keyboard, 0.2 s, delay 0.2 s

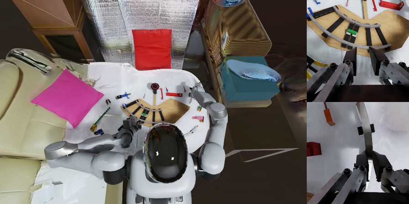R 370 1358 779, 7 93 35, 97 1 -22, 12. L -111 1141 439, 23 74 63, 97 -23 -9, 24. Camera 1396, 0 88 47, 100 1 0

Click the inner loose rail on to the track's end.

R> d1 r2 w1 x12
